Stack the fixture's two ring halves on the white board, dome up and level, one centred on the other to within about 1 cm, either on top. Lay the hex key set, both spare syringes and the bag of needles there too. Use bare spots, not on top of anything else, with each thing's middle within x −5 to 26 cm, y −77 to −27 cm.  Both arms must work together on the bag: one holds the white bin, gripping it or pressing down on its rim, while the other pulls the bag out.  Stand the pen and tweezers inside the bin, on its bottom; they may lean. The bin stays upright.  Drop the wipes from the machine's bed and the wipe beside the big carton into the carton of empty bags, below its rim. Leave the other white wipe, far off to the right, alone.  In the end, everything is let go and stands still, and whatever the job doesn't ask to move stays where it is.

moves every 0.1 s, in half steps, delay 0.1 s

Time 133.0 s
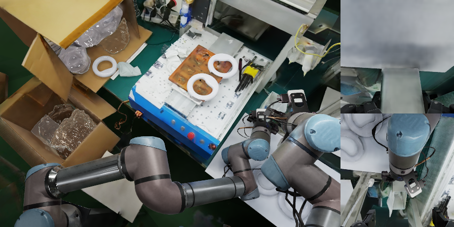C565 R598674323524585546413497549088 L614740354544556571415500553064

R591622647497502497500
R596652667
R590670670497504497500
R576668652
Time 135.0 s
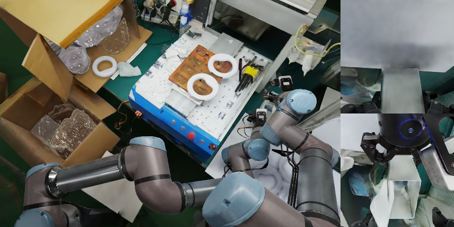C565 R617711358526586544414500551088 L614740354544556571415500553064

R505526511
R501514506
R500508504
R499504503
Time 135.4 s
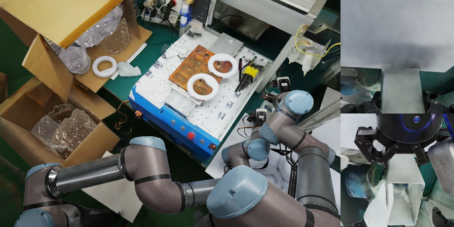C565 R618715360526586544414500550088 L614740354544556571415500553064

hold
hold
R500500500500498500460
R500500500500498500460
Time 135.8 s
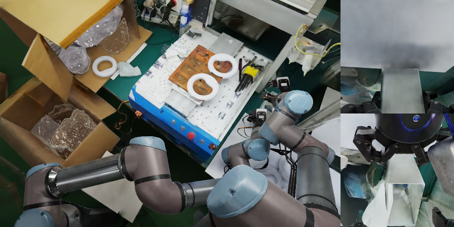C565 R618716360526586544413500550088 L614740354544556571415500553064

R500500500500498500460
hold
R502500499500500500460
R502500499500500500460
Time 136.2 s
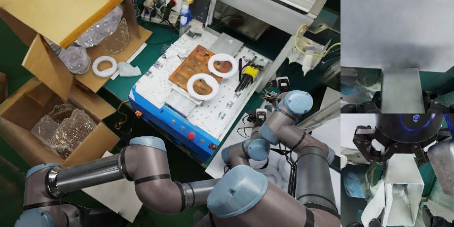C565 R618716360525586545413500549055 L614740354544556571415500553064

R502500499500500500460
R502500499500500500460
R502500499500502500461
R502500499500502500469
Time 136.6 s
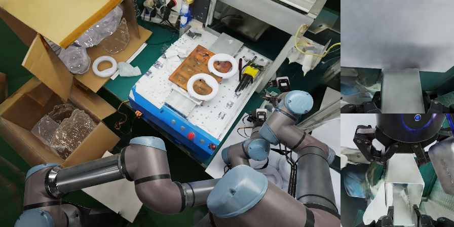C565 R618716360525586545413500549032 L614740354544556571415500553064

R502500499500502500469
R502500499500502500469
hold
hold
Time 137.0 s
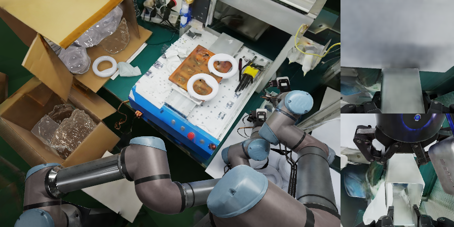C565 R618716360525586545413500550032 L614740354544556571415500553064

hold
hold
R496478495507500497490
R493456490516498491490
R489428485521498488490
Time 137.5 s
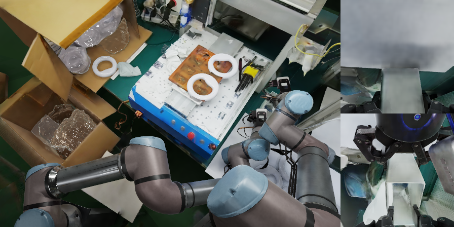C565 R618715360526585545413500550032 L614740354544556571415500553064

R486406480525498487490
R486388478523498487490
R485376476519500489490
R482366475517500490490
